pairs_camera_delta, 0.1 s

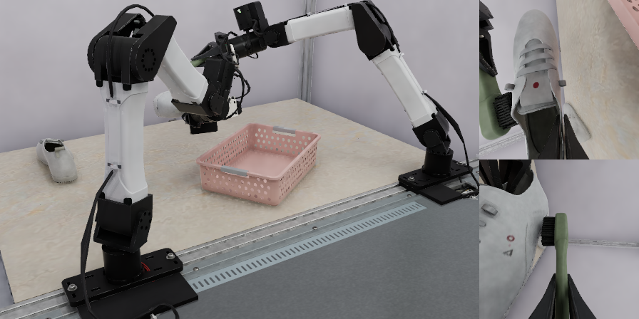R -112 -254 1298, -89 36 -27, -22 -87 -44, 14. L -118 -112 1228, -36 -2 93, 12 99 7, 6. Camera 555, 0 -92 -40

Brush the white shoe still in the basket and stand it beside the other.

R: position x=-11 y=+2 z=-33 rotation rx=+3.8 ry=-2.4 rz=-1.8 grip=-14 | L: position x=-3 y=+5 z=+1 rotation rx=+2.2 ry=-2.0 rz=+1.9 grip=-6
